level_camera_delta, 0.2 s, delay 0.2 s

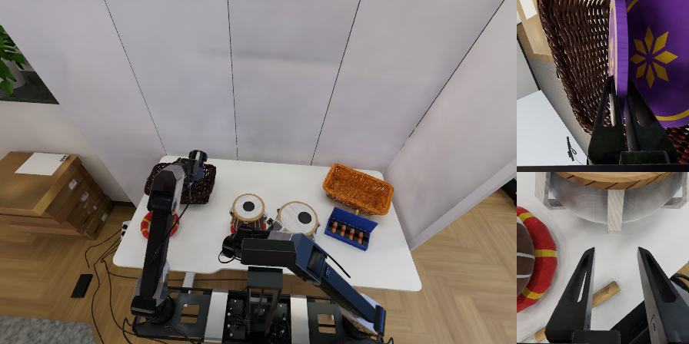R 83 813 351, 50 71 49, 71 -1 -70, 37. L -362 828 652, -70 64 32, 59 77 -25, 7. Camera 928, 2 76 65, 100 -2 0

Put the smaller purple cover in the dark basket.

R503504504500500500501 L500502500500500499539
